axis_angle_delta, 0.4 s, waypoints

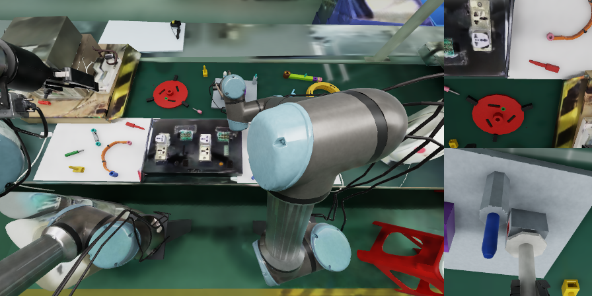R 678 -11 102, 69 9 -72, -13 99 0, 16. L 379 368 416, 48 1 -88, -1 100 0, 87. Camera 76 1 753, 38 0 -93, 1 -100 0

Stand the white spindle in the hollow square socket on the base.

right position: 0.0 0.0 -0.5; gripper: 0.0
